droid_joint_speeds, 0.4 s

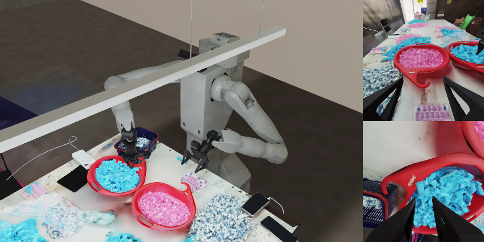R joints -87 -32 95 92 0 -33 83, 592 -25 133, 0 0 -100, 88 47 0, 36. L joints -20 39 -1 -147 54 41 -45, 442 254 188, 93 1 -36, 0 -100 -3, 89. Torso joints -431. Base. Head 0 55. Camera 1411 1083 1344, -61 -56 -56, -67 74 0

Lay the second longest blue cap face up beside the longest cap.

[0.06, 0.07, -0.04, -0.32, -0.24, 0.44, 0.23, 0.64, 0.00, 0.00, 0.00, 0.00, 0.00, 0.00, 0.00, 0.01, 0.000, 0.000, 0.000, 0.000, 0.00, 0.00]
